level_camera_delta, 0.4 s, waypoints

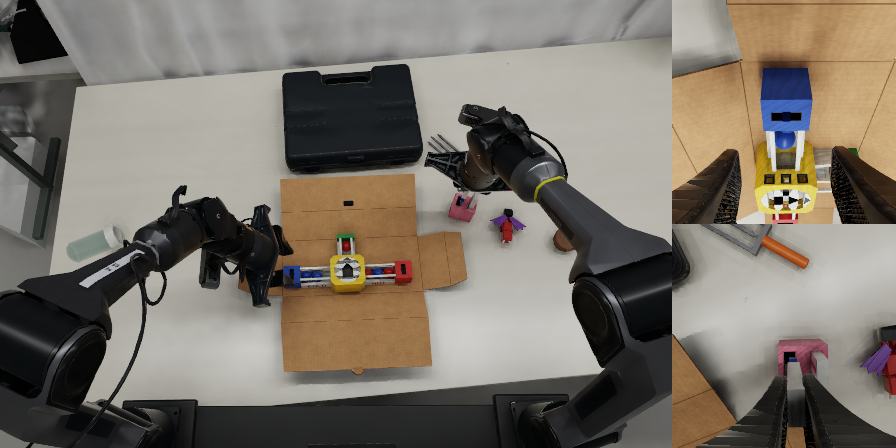R 215 742 393, 9 97 24, 95 -1 -32, 8. L -100 784 258, 42 91 2, -6 1 100, 48. Camera 868, -2 92 39, 100 2 0

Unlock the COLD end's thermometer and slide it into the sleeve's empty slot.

R499505502500499500492 L500500500501500500501
